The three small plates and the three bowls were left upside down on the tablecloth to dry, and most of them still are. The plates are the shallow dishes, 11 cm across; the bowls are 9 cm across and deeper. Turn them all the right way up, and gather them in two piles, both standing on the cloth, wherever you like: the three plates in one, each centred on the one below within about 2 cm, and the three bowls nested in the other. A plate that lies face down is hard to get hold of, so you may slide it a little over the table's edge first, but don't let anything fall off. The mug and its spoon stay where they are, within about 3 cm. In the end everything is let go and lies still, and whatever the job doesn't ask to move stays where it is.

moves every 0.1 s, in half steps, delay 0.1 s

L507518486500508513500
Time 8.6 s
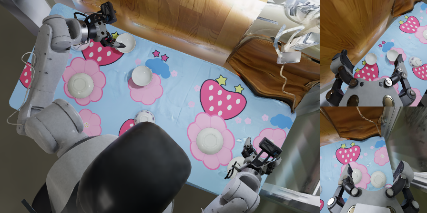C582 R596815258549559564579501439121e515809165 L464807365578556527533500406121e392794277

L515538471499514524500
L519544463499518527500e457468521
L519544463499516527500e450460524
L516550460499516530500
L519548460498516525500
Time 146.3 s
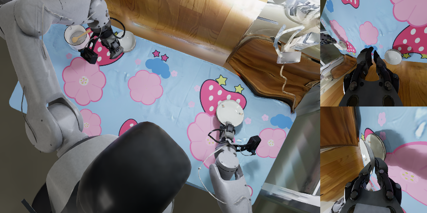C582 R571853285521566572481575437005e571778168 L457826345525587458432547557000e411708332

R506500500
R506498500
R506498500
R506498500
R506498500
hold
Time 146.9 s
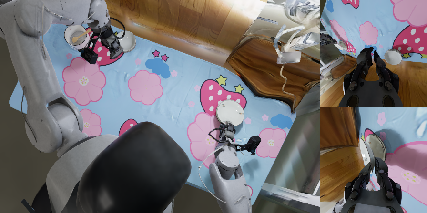C582 R572853285521566572479575437005e570778168 L457826345525587458432547557000e411708332

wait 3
R499506498
R497510497
R493514495
R489514496
R490516498
R492518499
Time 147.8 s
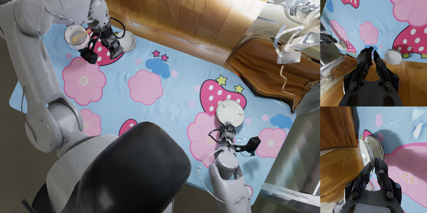C582 R572855284522566572479575438005e570779168 L457826345525587458432547557000e411708332

R493518501
R493516501
R493516501
R493516501
R493514501
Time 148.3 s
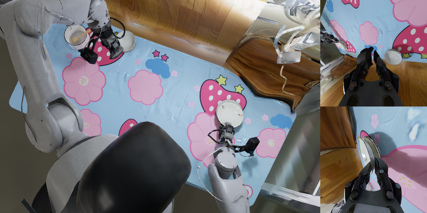C582 R572859284522566572479575437005e569780169 L457826345525587458432547557000e411708332

R493510501
R493506501
R493506501
R493508501
R493508501
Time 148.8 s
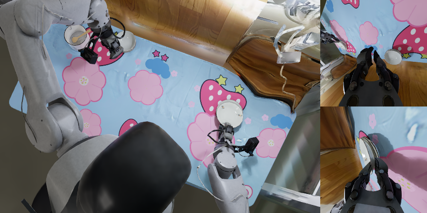C582 R572860284523566572479575438005e569781169 L457826345525587458432547557000e411708332

R493510501
R492510499
R493510498
R500500500500500500495
hold
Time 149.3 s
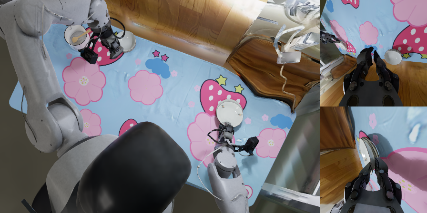C582 R572861285523565572479576438005e569781170 L457826345525587458432547557000e411708332

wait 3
R499502498500500500514
R499502498500500500511
R499502498500500500508
R497504497
R497504497
R499504498
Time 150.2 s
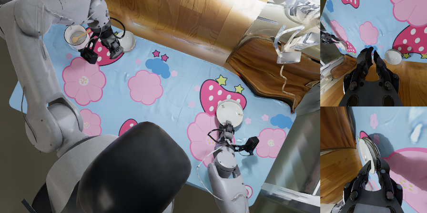C582 R572860285523565573479576439014e569781169 L457826345525587458432547557000e411708332

R494490484
R490478469
R489466459
R489458459
R495460475
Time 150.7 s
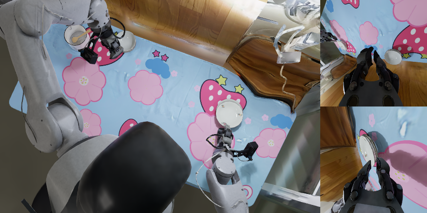C582 R570856278523566572479576438015e569779164 L457826345525587458432547557000e411708332

R499466493
R504476505
R505486506
R505492506
R504492505
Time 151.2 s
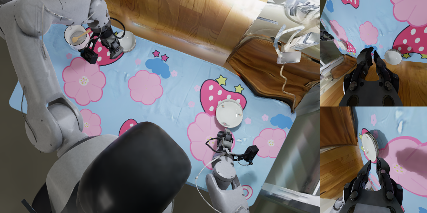C582 R569852276522566572479575438015e570776160 L457826345525587458432547557000e411708332

R502492506
R502492506
R502494506
R501496504
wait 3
R500468500500500500540 L500500500500500500540
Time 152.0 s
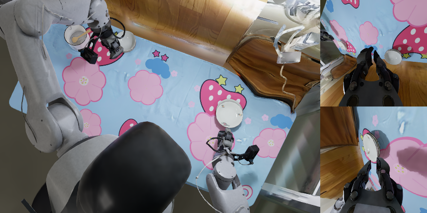C582 R569851276523565572479576438015e571775160 L457826345525587458432547557000e411708332

R500444500500500500540 L500500500500500500540
R504436499502500499540 L500500500500500500540
R505462496500500500533 L500500500500500500540
R505470496500500500521 L500500500500500500538
R503470497499500498509 L500500500500500500524
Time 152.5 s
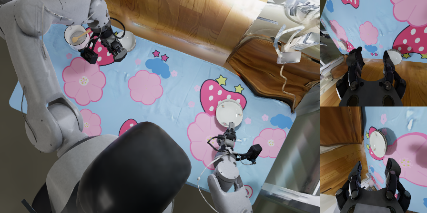C582 R569840276522565572479576438078e572772158 L457826345525587458432547557070e411708332

R503468497 L500500500500500500509
R502474499
R503480497
R503484497
R503488497
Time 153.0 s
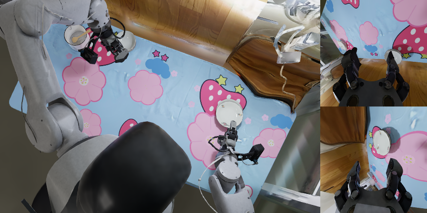C582 R569834276522565572479576438079e573770157 L457826345525587458432547557079e411708332

R503488497
R503488497
R503488497e495502491
R503492497e495504491
R500498497
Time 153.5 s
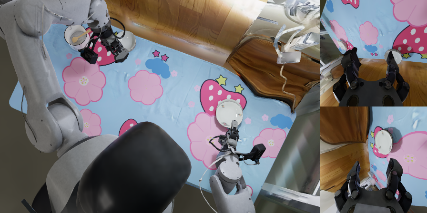C582 R569831276523565572480576438079e573769156 L457826345525587458432547557079e411708332

R500502494
R500502494
R502504496
hold
hold
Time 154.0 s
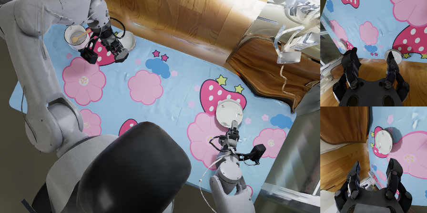C582 R569831276523565572479576438079e572769155 L457826345525587458432547557079e411708332

hold
hold
hold
hold
hold
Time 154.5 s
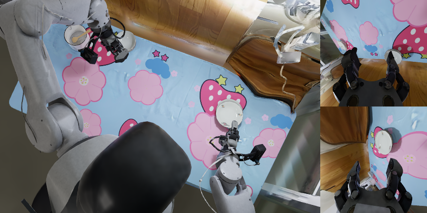C582 R569831276523565572479576438079e572769155 L457826345525587458432547557079e411708332

hold
hold
hold
hold
hold
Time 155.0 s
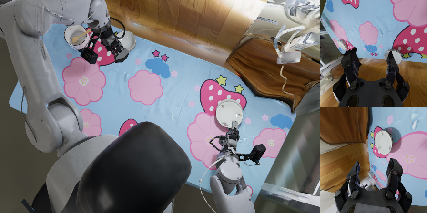C582 R569831276523565572480576438079e572769155 L457826345525587458432547557079e411708332

done
